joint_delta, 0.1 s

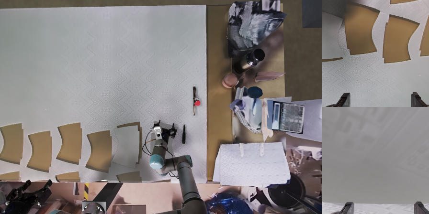R joints 102 -51 123 -204 -108 20, 608 -150 5, 69 -18 -70, 25 97 0, 88. L joints 72 -126 112 -103 -82 -16, 379 389 424, 48 0 -88, -2 100 -1, 88. Camera 672 -148 1150, 3 3 -100, 0 -100 -3

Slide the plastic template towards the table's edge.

R511487531486503498499
